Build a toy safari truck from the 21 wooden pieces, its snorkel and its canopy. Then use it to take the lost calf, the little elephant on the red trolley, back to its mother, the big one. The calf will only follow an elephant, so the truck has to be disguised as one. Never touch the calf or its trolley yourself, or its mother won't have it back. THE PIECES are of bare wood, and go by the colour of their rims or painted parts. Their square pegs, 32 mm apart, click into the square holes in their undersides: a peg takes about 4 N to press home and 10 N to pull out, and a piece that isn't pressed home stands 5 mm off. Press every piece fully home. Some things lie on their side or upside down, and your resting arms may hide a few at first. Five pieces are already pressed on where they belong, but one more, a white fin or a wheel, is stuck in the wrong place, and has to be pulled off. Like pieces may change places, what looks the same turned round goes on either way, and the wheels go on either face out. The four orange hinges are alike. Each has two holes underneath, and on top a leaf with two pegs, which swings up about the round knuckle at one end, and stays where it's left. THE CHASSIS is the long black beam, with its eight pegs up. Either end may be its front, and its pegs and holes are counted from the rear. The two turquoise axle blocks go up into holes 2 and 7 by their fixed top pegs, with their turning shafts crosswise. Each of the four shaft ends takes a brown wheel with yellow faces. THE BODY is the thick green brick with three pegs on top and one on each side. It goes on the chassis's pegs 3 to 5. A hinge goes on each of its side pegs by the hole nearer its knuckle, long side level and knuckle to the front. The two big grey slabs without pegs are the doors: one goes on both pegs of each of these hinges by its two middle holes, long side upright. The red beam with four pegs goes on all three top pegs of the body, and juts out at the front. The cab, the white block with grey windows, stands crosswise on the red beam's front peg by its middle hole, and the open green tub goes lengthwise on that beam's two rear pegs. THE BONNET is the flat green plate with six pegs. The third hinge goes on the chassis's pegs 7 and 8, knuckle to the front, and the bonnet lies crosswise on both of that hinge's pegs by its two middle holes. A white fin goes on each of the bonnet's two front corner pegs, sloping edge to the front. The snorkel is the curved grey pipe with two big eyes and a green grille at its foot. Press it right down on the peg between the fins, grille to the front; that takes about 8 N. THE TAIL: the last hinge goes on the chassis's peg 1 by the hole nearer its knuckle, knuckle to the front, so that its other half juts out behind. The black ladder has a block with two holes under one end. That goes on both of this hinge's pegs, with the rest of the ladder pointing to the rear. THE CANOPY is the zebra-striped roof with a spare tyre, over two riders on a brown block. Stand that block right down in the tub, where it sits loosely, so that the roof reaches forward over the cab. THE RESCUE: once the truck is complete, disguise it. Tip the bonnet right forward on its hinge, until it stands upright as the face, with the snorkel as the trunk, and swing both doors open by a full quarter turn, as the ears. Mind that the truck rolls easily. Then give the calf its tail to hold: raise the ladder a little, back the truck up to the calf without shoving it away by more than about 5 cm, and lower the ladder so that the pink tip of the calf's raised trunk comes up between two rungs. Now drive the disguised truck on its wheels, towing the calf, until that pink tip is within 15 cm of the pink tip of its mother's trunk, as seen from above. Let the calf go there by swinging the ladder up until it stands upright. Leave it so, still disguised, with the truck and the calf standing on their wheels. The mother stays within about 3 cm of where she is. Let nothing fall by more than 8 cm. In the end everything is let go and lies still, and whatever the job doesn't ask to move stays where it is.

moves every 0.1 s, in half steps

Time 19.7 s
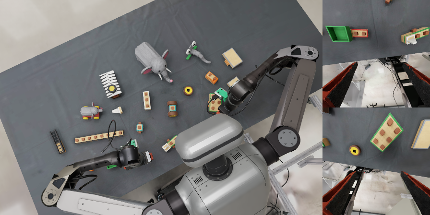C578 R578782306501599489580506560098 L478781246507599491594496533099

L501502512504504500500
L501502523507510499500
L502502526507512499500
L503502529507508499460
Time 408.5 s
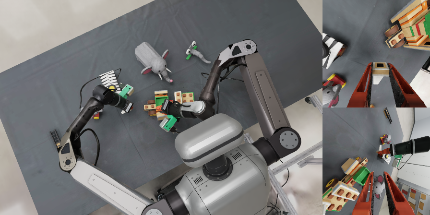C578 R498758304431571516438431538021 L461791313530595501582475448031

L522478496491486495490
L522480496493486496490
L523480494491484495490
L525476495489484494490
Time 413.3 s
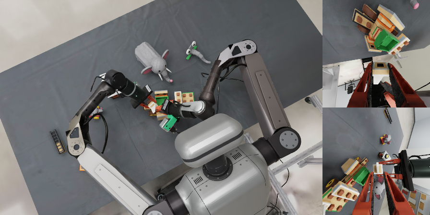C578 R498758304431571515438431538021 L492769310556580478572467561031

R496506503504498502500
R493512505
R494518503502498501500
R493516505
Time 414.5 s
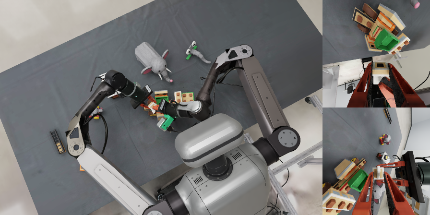C578 R494763305429568516439428534021 L492769309556580478572467562031

R496506500
R496506500
R496504500
R496504500
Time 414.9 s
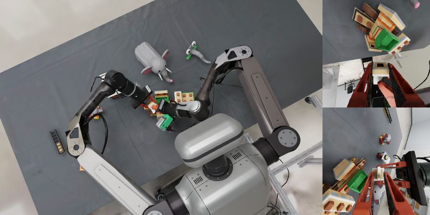C578 R494764306429568517439428534021 L492769309556580478572467562031

R496504500
R496504498
R496504498
R496504498
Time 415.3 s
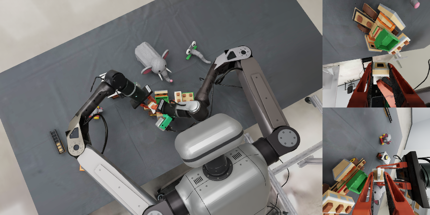C578 R493765306429568517439428534021 L492769309556580478572467562031

R496506500
R496504500
R496504500
R496504498
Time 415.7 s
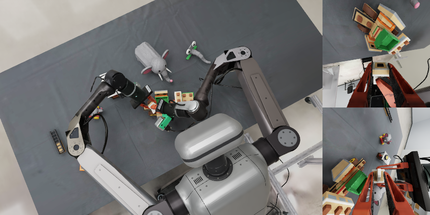C578 R492766306429568517439428534021 L492769309556580478572467562031

R496502498500498500479
R499502497500498500479
R499500497500500500491
hold
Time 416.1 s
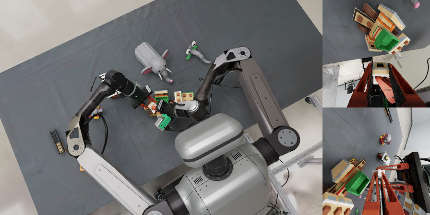C578 R492766306429568517439428534005 L492769309556580478572467562031

hold
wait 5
L500500500500500500514
L499500502500500500513
L499500502500500500510
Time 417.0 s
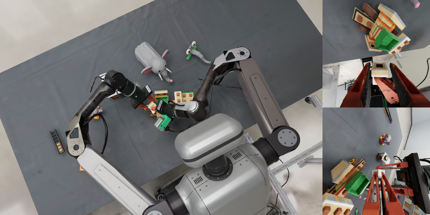C578 R492766306429568517439428534005 L492769309556580478572467562042

R503502504
R503502504
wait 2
L495490502
L486480504
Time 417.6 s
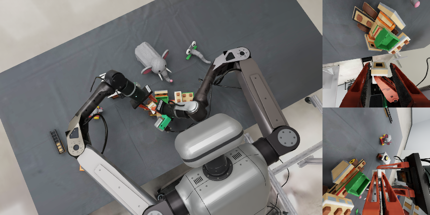C578 R492766306429568516439428534005 L492769309556580477571467562042

L485480508
L485480508
L483480507
L483480507
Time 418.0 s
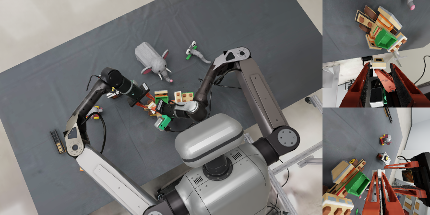C578 R492766306429568516439428534005 L488765311556580477572467562042

R511500506492504498496 L485478508
R521500511483506498496 L486476506502500501500
R523498517485508499496 L487478507
R526494523489510499496 L494482503503502504500
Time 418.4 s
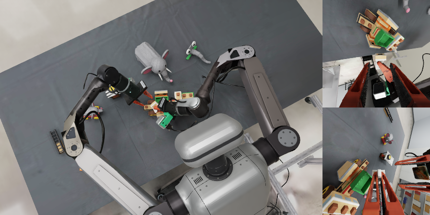C578 R495767307430570512440433543005 L486760312556580478572467561042

R526496519489508499496 L497482501504504505500
R528496520489508499496 L498480499504504505500
R530496521489508499496 L501480498505504503500
R532496522489508499496 L502482496505506503500
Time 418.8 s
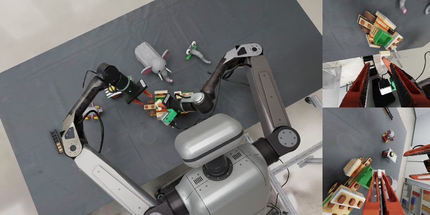C578 R500767309431572509441437551005 L486757312554582479574467559042

R520496518494506499496 L501488498504504502500
R520496518494508499496 L497494501
R524498515491508500496
R530498516489510499496
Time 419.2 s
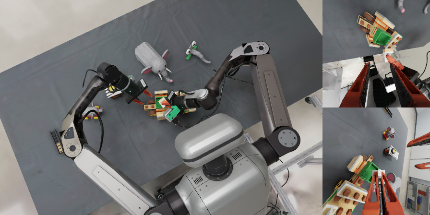C578 R503767311432573508443440557005 L486756312553582480574466558042

R532498522489510499496
R530498521489510499496
R525496518491508500496
R524498515491508500496
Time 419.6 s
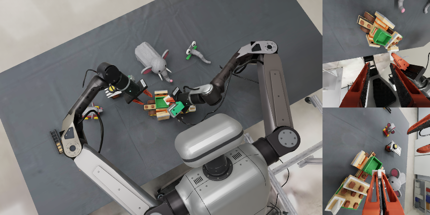C578 R509768315433574506447446565005 L486756312553583480575466557042

R525498516491510500496
R529500518489512499496
R531500519489512499496
R531500519489512499496
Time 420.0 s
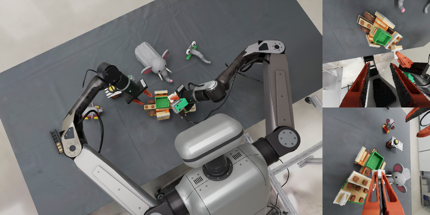C578 R513768317434575506451451572005 L486756312553583480575466557042

R531500519488512501496
R529500518487512500496
R531502519487514500496
R531504519487514500496
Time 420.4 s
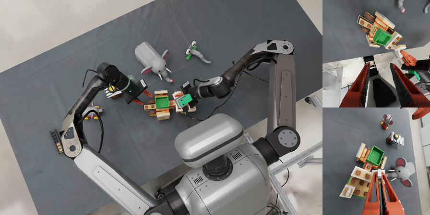C578 R519769320434575504458459581005 L486756312553583480575466557042

R526502514489510499496
R526504514489510499496
R526504514487512500496
R530508516485516499496
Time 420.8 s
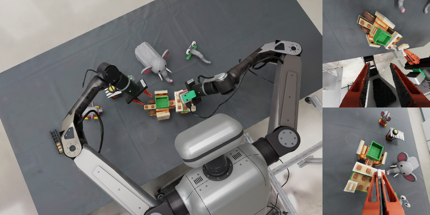C578 R523769323434575503464465587005 L486756312553583480575466557042

R532510517485516499496
R521506511491510500496
R520508513489510499496
R521510511485512499496
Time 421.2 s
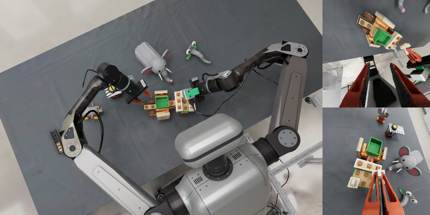C578 R527770324434575501470473591005 L486756312553583480575466557042

R526512514483516498496
R525512516485516499496
R522512514487514500496
R520514513485514499496
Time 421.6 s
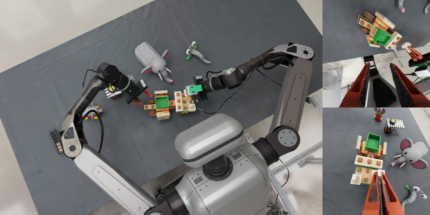C578 R531772326434575499477481595005 L486756312553583480575466557042

R517514511486512497496
R515514510488512498496
R513512509489510499496
R511514506489508499496
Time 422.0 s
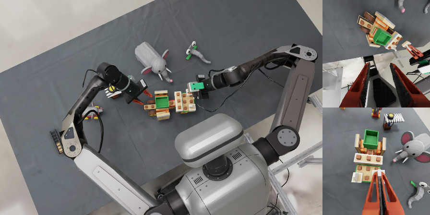C578 R534774328435576497484490598005 L486756312553583480575466557042

R507514504489508499496
R505514503489506499496
R505512503492504498496
R504512505494506499496
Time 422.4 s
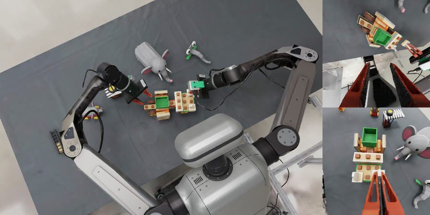C578 R535776328435576495488496599005 L486756312553583480575466557042

R504510502494504499496
R504510502494504499496
R503508504494504499496
R502508501
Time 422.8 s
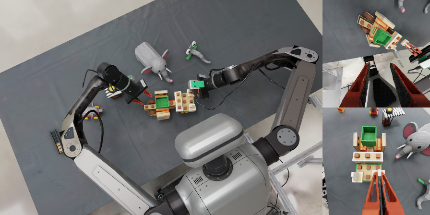C578 R535778328435576494490499599005 L486756312553583480575466557042

R502506501
R502506501
R501506503
R501506503
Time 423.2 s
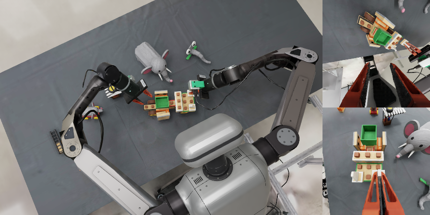C578 R535779328435576493490500600005 L486756312553583480575466557042

R499506502
R499506502
R499506502
R500506500
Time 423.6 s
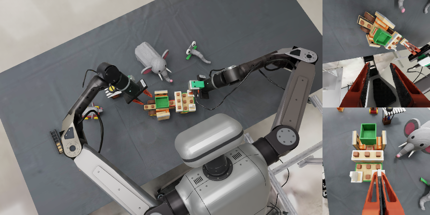C578 R535780328435576494490500600005 L486756312553583480575466557042

R500506500
R499506502
R499504502
hold
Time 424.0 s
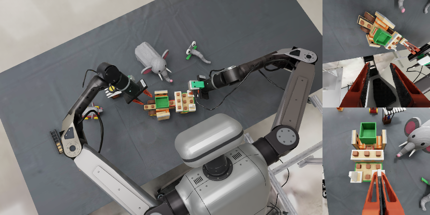C578 R535781328435576494491501600005 L486756312553583480575466557042

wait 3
R500502500
R502504501500502500496
R503506499
R503506499
R504506497
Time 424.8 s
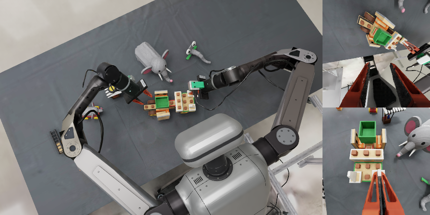C578 R535782328435576494491500600005 L486756312553583480575466557042

R505504498500502500496
R504504500
R503504499
R501504498
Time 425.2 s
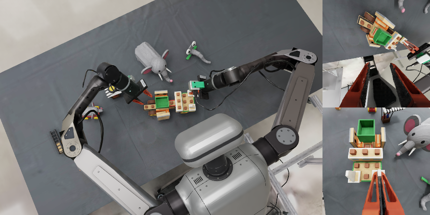C578 R536783329435576495492500600005 L486756312553583480575466557042

R501504498
R501506498
R501506498
R501504498
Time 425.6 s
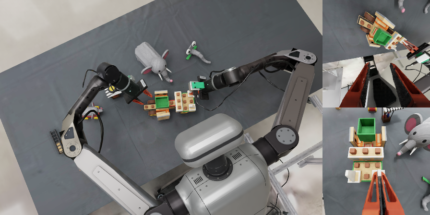C578 R536783328435576495492500600005 L486756312553583480575466557042

R501500498
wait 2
R500502500
R501504498498502499496
R501504498
R500504500
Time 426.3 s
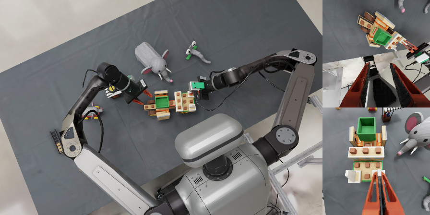C578 R536784328435576495492500600005 L486756312553583480575466557042

R500506500
R500508500
R500508500
R500506500
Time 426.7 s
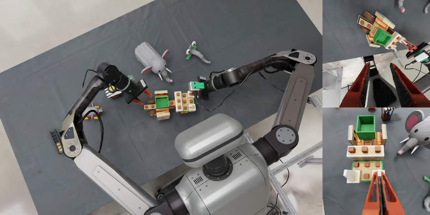C578 R536785328435576495493500600005 L486756312553583480575466557042

R500506500
hold
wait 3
R502504501
R502508501
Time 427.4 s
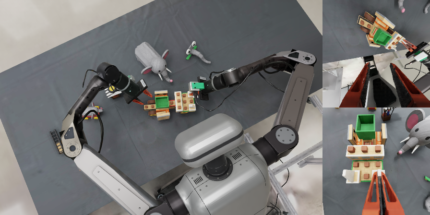C578 R536786328435576495493501600005 L486756312553583480575466557042

R504512502499502497496
R504514500
R506514501
R508516502500502496496
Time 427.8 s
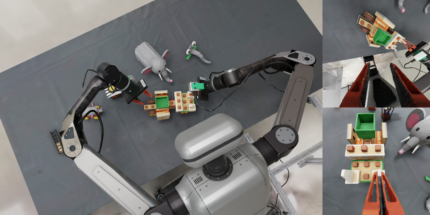C578 R536787328435576495493501600005 L486756312553583480575466557042

R510518503498502495496
R510520503498502495496
R512518504498504495496
R510518503498504495496
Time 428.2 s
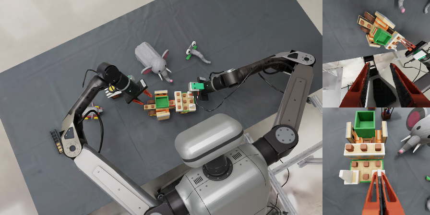C578 R536787329435576495493501600005 L486756312553583480575466557042

R511518501499502493496
R511518501499502493496
R512518502499502493496
R506508501499502497496
R498498499500500500496
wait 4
R500500500500500500517 L499500497509510500500
R500500500500500500517 L496502495516522500500
R509492500500500500513 L490502493517524498509
R515482501 L489504492517522498509
